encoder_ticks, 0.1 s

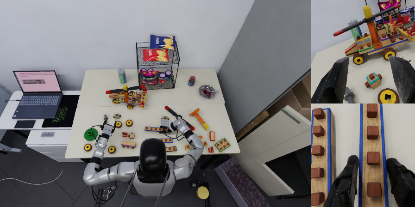R joints -57 -45 53 21 30 17 57, 322 -57 43, 5 70 -71, 100 -9 -1, 31. L joints 11 72 -1 -9 -49 -18 0, 332 277 174, 98 -20 -3, -20 -93 -31, 49. Camera -157 8 1169, 53 -2 -85, -1 -100 2
1400,1540,2651,2284,2384,2241,2697,31,2176,2864,2032,1951,1491,1848,2045,49

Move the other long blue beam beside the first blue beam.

1406,1541,2656,2318,2368,2174,2727,0,2176,2864,2032,1951,1491,1848,2045,50
